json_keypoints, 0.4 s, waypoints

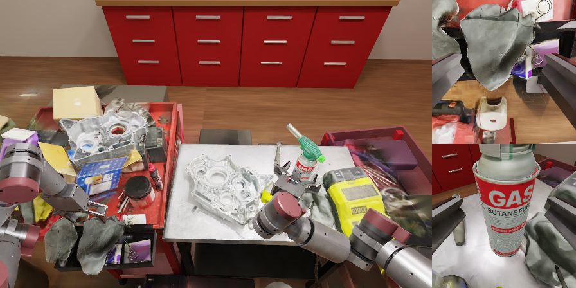R 524 -227 125, 77 -49 -40, -54 -84 0, 82. L 324 469 98, 4 0 -100, 1 -100 0, 82. Camera -7 45 857, 66 4 -75, 4 -100 -1
{"right": {"points": [431.3, -167.8, 173.1, 551.5, -184.1, 125.2, 496.6, -270.1, 125.5]}, "left": {"points": [319.1, 468.9, 217.5, 324.9, 417.5, 97.8, 323.5, 519.6, 97.4]}}

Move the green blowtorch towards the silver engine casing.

{"right": {"points": [458.3, -181.9, 158.9, 578.0, -198.8, 110.2, 522.9, -284.6, 111.2]}, "left": {"points": [319.1, 469.0, 217.5, 324.9, 417.7, 97.8, 323.5, 519.7, 97.5]}}
